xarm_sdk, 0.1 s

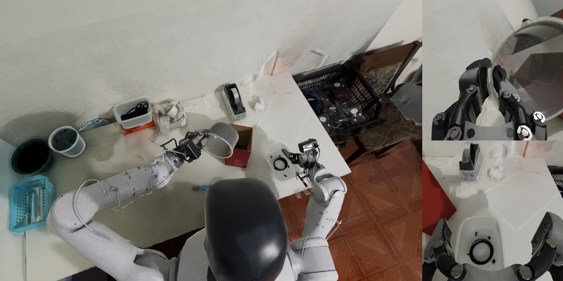R 455 -352 188, 93 24 -28, 26 -97 1, 120. L 473 35 343, 53 -83 15, -61 -51 -60, 2. Camera 42 48 1188, 42 -3 -91, -9 -100 -1
right.set_servo_cartesian([454.6, -351.7, 188.3, 177.2, -74.0, 17.5])
right.set_gripper_position(850)
left.set_servo_cartesian([473.4, 34.5, 343.3, -75.7, -51.4, -158.7])
left.set_gripper_position(16)

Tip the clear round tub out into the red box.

left.set_servo_cartesian([457.1, 78.2, 321.0, -96.6, -59.0, -139.4])
left.set_gripper_position(0)
